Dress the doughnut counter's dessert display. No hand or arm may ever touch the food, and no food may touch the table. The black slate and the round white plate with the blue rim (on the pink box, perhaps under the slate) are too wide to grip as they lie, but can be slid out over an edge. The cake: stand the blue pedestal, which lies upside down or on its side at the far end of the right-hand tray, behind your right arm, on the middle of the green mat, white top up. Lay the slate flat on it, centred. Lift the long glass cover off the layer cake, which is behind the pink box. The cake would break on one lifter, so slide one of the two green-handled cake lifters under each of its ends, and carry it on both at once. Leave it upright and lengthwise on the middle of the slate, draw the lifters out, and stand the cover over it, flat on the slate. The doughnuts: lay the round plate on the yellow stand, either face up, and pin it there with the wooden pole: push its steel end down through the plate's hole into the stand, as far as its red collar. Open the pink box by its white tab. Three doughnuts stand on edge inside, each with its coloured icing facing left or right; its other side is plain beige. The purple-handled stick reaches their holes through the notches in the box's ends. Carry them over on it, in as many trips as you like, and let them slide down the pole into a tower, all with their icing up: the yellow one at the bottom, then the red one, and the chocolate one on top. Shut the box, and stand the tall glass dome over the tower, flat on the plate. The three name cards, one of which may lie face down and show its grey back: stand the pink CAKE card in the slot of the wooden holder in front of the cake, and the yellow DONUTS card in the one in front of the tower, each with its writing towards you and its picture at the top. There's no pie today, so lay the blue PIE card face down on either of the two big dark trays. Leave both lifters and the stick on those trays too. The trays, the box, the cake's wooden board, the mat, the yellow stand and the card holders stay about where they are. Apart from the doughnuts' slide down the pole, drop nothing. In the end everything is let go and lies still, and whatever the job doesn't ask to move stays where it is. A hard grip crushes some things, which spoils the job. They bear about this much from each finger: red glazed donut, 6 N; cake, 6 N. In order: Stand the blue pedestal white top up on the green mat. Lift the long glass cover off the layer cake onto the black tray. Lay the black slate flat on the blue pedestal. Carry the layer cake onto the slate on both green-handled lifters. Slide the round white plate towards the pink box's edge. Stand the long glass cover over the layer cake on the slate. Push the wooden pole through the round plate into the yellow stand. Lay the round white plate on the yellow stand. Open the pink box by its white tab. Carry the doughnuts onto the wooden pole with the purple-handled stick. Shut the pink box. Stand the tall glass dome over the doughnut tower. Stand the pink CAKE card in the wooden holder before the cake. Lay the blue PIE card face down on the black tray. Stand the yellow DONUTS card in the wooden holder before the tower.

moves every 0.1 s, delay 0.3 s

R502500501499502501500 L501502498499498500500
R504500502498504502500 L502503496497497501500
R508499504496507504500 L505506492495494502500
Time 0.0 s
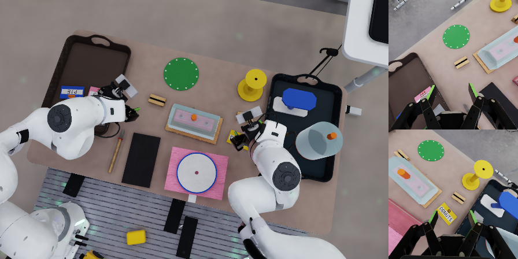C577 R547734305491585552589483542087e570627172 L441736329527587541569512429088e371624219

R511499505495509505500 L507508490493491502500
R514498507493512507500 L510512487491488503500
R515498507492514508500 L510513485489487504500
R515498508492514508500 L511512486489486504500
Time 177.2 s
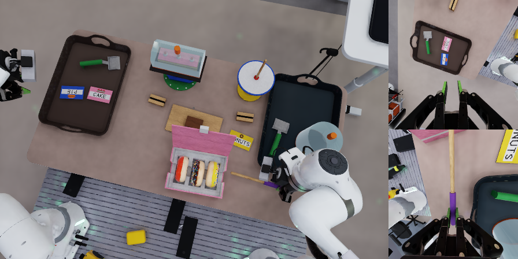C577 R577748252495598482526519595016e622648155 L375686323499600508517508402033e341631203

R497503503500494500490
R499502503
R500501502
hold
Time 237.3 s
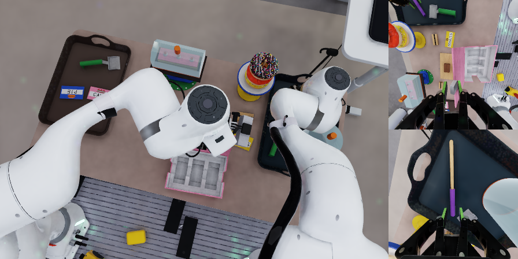C577 R594749328501600508536507407038e563639217 L508698294501600510483510402033e398631233

R502474491 L498499494
R504479492500501497500 L497499491502499500500
R505476493500501495500 L496498487503499499500
R504464490500500495500 L495497481504500499500
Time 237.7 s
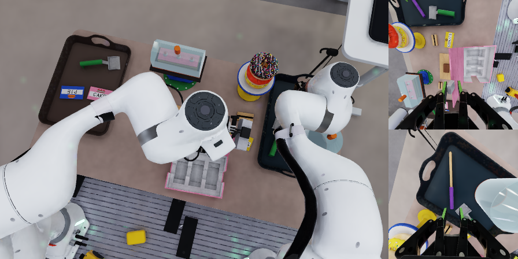C577 R595737325504599509536507407038e567634209 L507697292502599511483511402033e397630232

R503473490500500497500 L496499487503500500500
R505478490500501496500 L496501487503500500495
R505476490501501494500 L496501483504500499495
R504470487501501494500 L495500477505500499500
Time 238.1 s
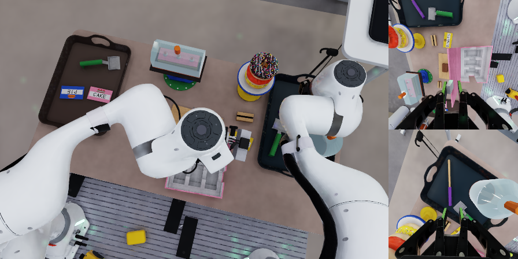C577 R597726322509599510536506407038e571631201 L506696286503599515483515403033e393628229

R509474479502501492505 L493502475506499499500
R511481475502502488505 L494506474507499499500
R511490470503502486505 L494510469507500498500
R514495468503502486500 L493510469507500498500
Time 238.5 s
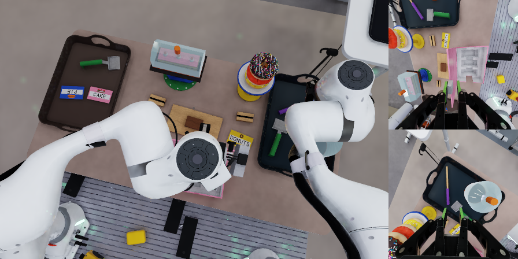C577 R599715318517598512535505406039e577629192 L505696279503598521483521404027e388627226

R515500468503502485500 L492513474507500498500
R513500468504502485500e505501467 L493516474507499499500
R512498471503501487500e502501470 L494519475507499499500
R512499474503501489500 L495520476507500498500
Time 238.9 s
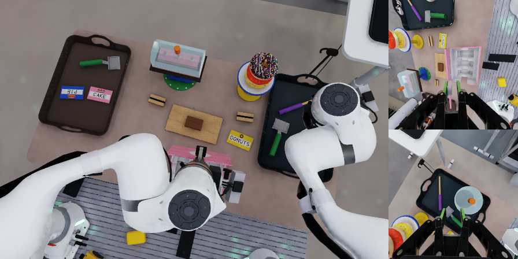C577 R604711305536592515534502406045e585628178 L503700266505595530484531406027e382625221

R509499484502501492500 L495523480507500498507
R505499489501501494500 L494525481507500498507
R503499496501501497500 L496527484507500498509
R502498499 L497527485506500498500
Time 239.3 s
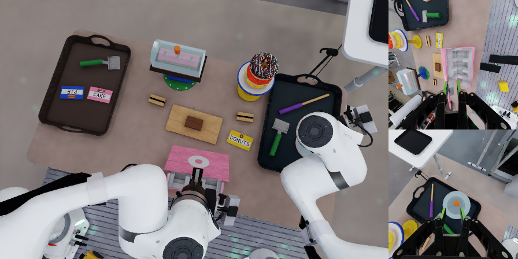C577 R609711294551584518532500405045e587629167 L501708256507591540484540410028e379625219

R502499499 L498529489506499499507
R502499500 L499529491507500499500
L500527494507500498507
R502499500 L499525496506500498500
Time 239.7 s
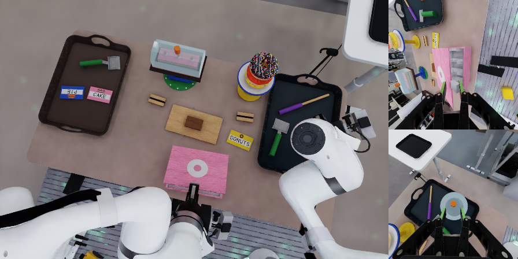C577 R609711293554582518532500405045e587629165 L500719249508587548485549414039e379625217

R501499500 L499524500505500499507
L500525501505500499505
L500520502504500498506
L501514501503500498500
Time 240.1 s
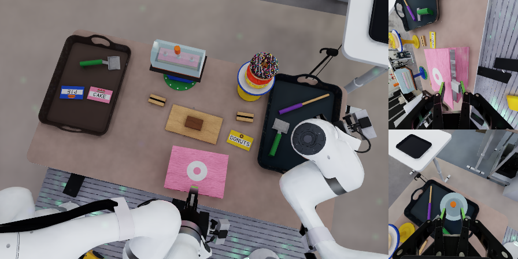C577 R610711292555582518532500405045e587629165 L499730246509582556486557419046e384626217

L499499497
L498490491
L497479488
L496477490
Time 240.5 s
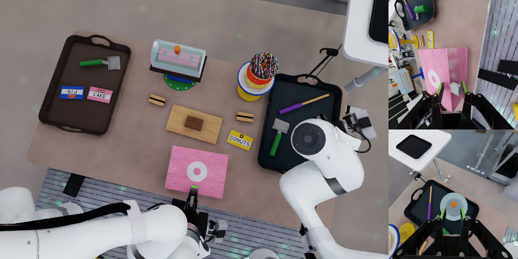C577 R610711293555582518532500405045e587629165 L500737246511579560487561422053e388626218

L496481492
L496487494
L497493496
L498492497
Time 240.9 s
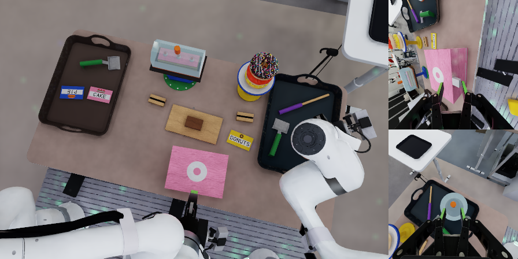C577 R610711293555582519532500405045e587629165 L499730243511579561487562422053e385626217

L498492498
L498491497
L497492498
L498494498
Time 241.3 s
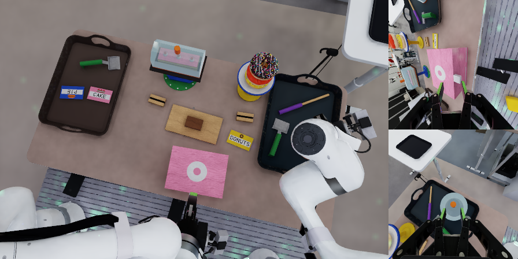C577 R610711293555582519532500405045e587629165 L499726241511579560487561422053e382625216

L498493498
L498493498
L498496498
L498499499
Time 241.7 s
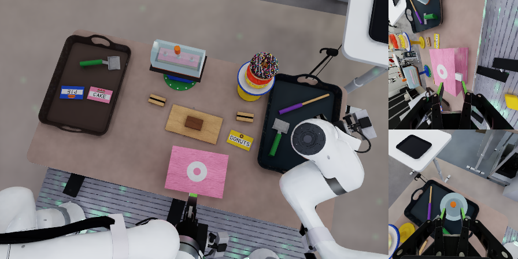C577 R610711293555582518532500405045e587629165 L499723240511579560487561422053e381625215

L498501500
L498501500
hold
hold
